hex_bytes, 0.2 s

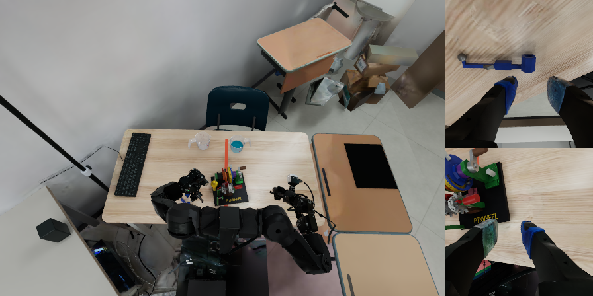R 278 1057 381, -31 75 59, 91 41 -3, 22. L -150 1212 383, -22 94 -25, 67 -4 -74, 30. Camera 1268, 2 87 50, 100 -2 0

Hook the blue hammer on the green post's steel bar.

800800800800800800C058047F484A800800800AF3
